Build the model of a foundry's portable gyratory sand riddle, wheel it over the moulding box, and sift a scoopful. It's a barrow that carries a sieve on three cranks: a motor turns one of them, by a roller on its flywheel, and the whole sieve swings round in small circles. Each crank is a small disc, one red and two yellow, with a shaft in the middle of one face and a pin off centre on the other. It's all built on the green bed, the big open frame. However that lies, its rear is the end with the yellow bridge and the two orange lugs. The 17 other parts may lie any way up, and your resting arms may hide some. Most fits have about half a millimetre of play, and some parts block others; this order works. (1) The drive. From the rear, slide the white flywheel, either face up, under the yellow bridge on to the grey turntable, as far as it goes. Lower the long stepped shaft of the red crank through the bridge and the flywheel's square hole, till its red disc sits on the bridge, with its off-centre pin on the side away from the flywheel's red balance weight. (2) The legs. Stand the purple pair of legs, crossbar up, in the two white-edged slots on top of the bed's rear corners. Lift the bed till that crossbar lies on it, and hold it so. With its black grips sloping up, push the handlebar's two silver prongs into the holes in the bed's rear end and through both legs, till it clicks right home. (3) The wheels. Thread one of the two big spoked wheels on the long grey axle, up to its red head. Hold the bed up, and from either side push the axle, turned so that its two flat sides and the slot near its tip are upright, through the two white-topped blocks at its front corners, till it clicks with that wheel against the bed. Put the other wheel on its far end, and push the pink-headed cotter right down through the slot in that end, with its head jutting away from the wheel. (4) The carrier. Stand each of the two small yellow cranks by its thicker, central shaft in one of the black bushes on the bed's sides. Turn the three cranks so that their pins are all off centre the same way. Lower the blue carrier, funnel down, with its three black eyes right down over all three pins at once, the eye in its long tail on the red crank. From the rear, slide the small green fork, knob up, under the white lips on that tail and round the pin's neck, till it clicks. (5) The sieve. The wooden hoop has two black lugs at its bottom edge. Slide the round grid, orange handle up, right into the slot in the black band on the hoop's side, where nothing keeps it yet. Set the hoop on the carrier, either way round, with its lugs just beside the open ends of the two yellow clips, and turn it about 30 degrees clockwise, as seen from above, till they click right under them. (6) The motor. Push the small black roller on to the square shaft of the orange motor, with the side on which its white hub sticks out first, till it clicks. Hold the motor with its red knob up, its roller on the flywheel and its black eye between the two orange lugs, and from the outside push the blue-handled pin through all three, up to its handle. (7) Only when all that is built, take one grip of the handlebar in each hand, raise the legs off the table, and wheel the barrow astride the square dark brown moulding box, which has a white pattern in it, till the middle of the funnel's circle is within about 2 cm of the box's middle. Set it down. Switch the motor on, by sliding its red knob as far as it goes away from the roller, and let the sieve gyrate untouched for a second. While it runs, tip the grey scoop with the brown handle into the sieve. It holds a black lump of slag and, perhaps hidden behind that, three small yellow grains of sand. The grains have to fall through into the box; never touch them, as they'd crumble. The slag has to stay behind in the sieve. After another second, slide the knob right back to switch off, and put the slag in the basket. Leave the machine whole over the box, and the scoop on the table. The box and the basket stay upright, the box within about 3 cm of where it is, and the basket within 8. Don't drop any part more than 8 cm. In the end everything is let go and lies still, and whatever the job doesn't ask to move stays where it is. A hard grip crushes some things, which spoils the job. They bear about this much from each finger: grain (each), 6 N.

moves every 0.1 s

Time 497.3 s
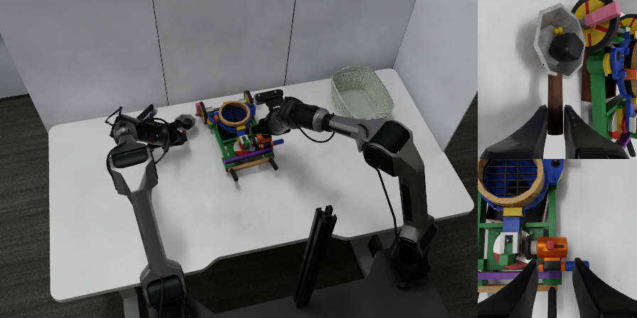C555 R520778473484587547595500532032 L457798479561570537571431514014

L499492499
L499495499
L499495499
L499495499
L499496500
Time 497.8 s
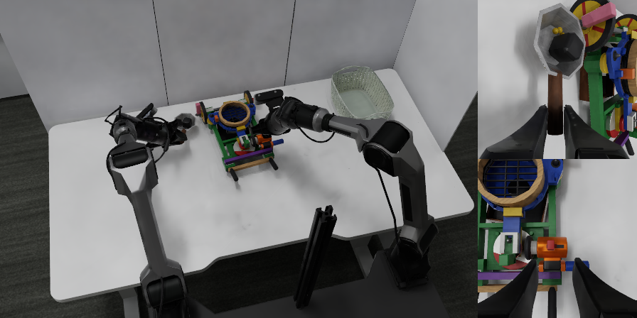C555 R520778473484587547595500532032 L457797479561570537571431513014

L499497500
hold
hold
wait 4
R498508505
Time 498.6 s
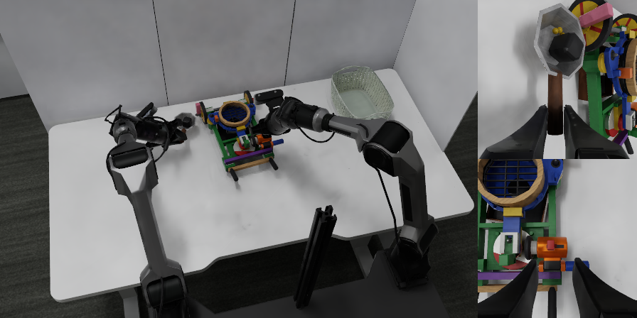C555 R520778473484587547595500532032 L457796479561570536572431513014

R496515509
R497516509
R498515509
R500512510
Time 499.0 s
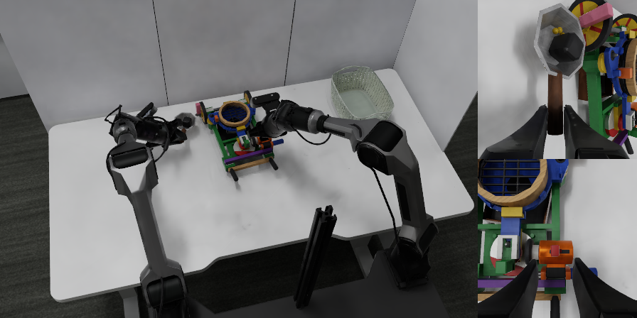C555 R518783474484587546594500533032 L457796479561570536572431513014

R500510510
R500508508
R500508507
R500507507
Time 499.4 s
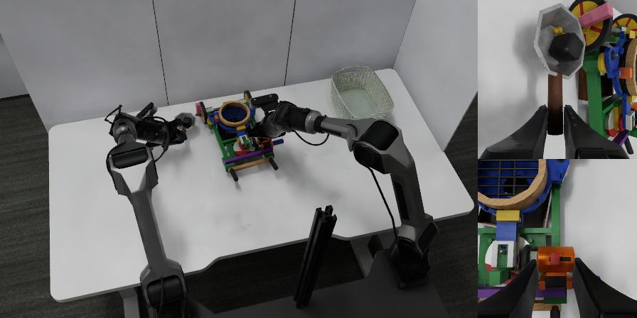C555 R518786476483587546594500533032 L457796479561570536572431513014

R501507507
R501508507
R501506506
R501503505
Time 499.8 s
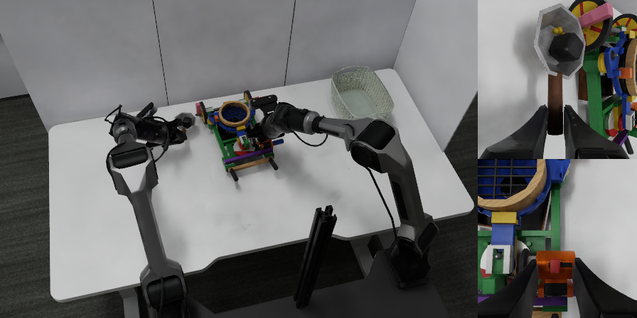C555 R517789477484587546594500533032 L457796479561570536572431513014

R502501504
R502500503
R503500503
R502500503
R502500502
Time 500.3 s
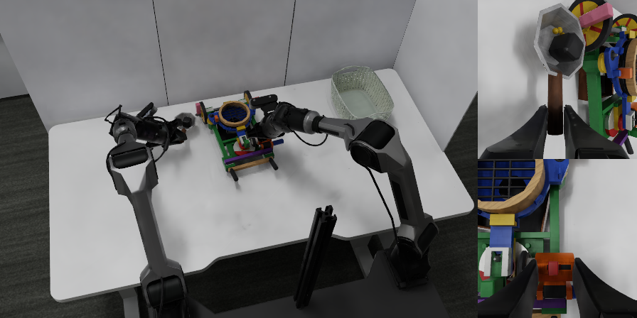C555 R517789478484587547595500533032 L457796479561570536572431513014

hold
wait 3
R504500501
R508500502
R510501503
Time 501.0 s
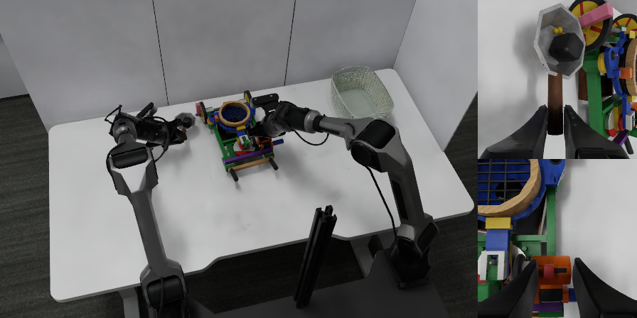C555 R519789479484587547595501532032 L457796479561570536572431513014

R512500502
R512498501
R514498501
R516498502
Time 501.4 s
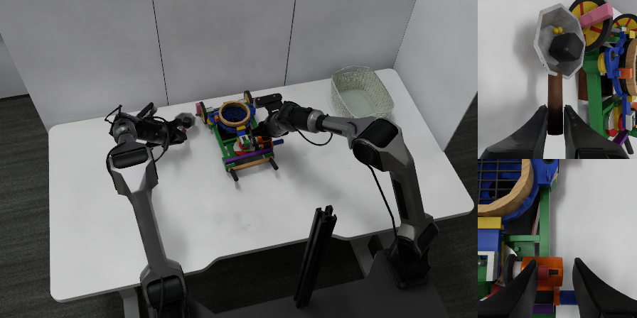C555 R520790480483586547594501533032 L457796479561570536572431513014

R517497503
R513497501
R509497500
R502497497
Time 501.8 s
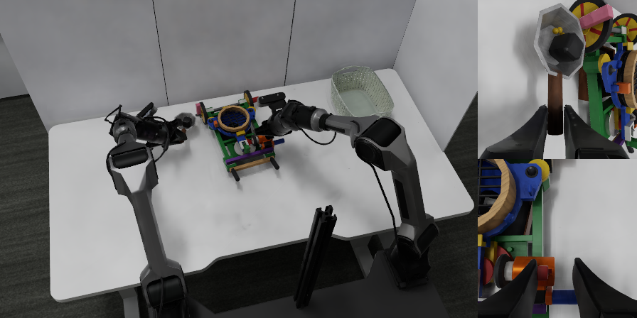C555 R523790481483586547594501533032 L457796479561570536572431513014

R497497495
R499487489
R502477485
R505468480
